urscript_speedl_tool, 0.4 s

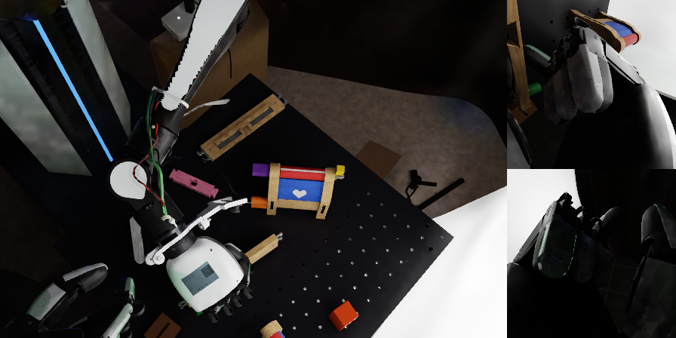R -169 644 140, 39 -18 90, -90 15 42, 21, tips 38 95 69, 39 49 74, 23 75 5, 40 72 -8, 55 70 -19. L -56 870 193, 0 100 0, 56 0 -83, 9, tips 19 -89 78, 18 -52 80, 14 -73 18, 31 -73 7, 48 -74 -3. Camera 913, 0 91 41, 100 0 0

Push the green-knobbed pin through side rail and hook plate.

speedl(in_tool([0.000, 0.000, 0.000, 0.00, 0.00, 0.00]), a=5) # right
rq_move(180) # right
set_thumb([0.000, 0.000, 0.000]) # right
set_index([0.000, 0.000, 0.000]) # right
set_middle([0.000, 0.000, 0.000]) # right
set_ring([0.000, 0.000, 0.000]) # right
set_little([0.000, 0.000, 0.000]) # right
speedl(in_tool([0.003, 0.000, 0.031, 0.13, 0.01, -0.01]), a=5) # left
rq_move(255) # left
set_thumb([0.000, 0.000, 0.000]) # left
set_index([0.000, 0.000, 0.000]) # left
set_middle([0.000, 0.000, 0.000]) # left
set_ring([0.000, 0.000, 0.000]) # left
set_little([0.000, 0.000, 0.000]) # left
